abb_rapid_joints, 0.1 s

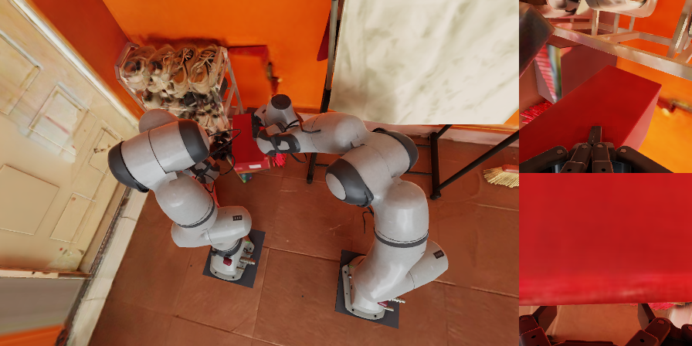R joints 36 31 9 -107 0 152 -65, 493 222 301, 12 24 -96, 95 26 19, 88. L joints 23 5 12 -157 -111 128 48, 440 405 309, 80 -32 -50, 57 15 81, 0. Camera -106 -2 1326, 37 20 -91, 24 -96 -12
T_ROB_R: MoveAbsJ [35.8,31.5,9.5,-107.0,0.2,152.2,-64.7], vmax, fine, tool0;
T_ROB_R: g_MoveTo 88.2;
T_ROB_L: MoveAbsJ [22.5,4.9,12.3,-157.4,-111.4,127.7,48.0], vmax, fine, tool0;
T_ROB_L: g_MoveTo 0.0;

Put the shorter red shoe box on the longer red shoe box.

T_ROB_R: MoveAbsJ [37.8,28.9,10.7,-109.1,0.8,153.0,-63.0], vmax, fine, tool0;
T_ROB_L: MoveAbsJ [24.0,-0.5,13.9,-161.7,-106.5,126.4,46.1], vmax, fine, tool0;
T_ROB_L: g_MoveTo 0.1;
